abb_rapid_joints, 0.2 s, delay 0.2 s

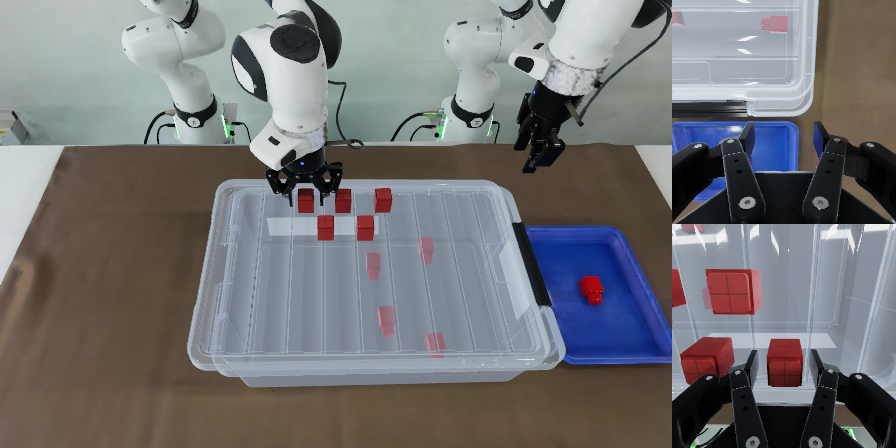R joints 22 8 12 -104 -2 113 35, 499 -72 202, -1 2 -100, 0 -100 -2, 57. L joints -4 -15 -7 -115 -2 102 83, 482 335 304, 0 0 -100, -100 0 0, 57. Camera 1062 -44 886, -59 4 -80, 2 100 3
T_ROB_R: MoveAbsJ [21.6,8.1,11.9,-104.2,-1.7,112.7,35.2], vmax, fine, tool0;
T_ROB_R: g_MoveTo 56.7;
T_ROB_L: MoveAbsJ [-4.5,-14.6,-6.8,-115.3,-2.4,101.7,82.7], vmax, fine, tool0;
T_ROB_L: g_MoveTo 56.5;

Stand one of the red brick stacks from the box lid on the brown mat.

T_ROB_R: MoveAbsJ [21.4,8.3,12.3,-104.5,-2.8,113.1,35.7], vmax, fine, tool0;
T_ROB_R: g_MoveTo 56.4;
T_ROB_L: g_MoveTo 56.3;
